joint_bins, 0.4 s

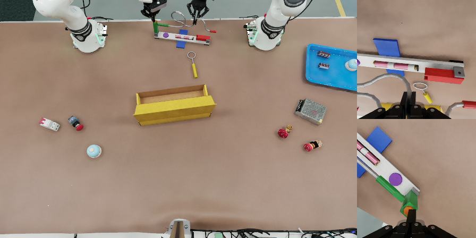R joints 57 -13 43 -153 15 142 53, -64 -129 128, 0 -2 -100, 57 -82 2, 1. L joints -99 7 -21 -145 59 123 21, -62 106 106, 66 -20 -73, 16 98 -13, 8. Camera 875 20 1044, -35 -1 -94, 0 100 -1

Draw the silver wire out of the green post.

128 128 128 128 128 128 128 0 127 128 129 128 128 128 128 0
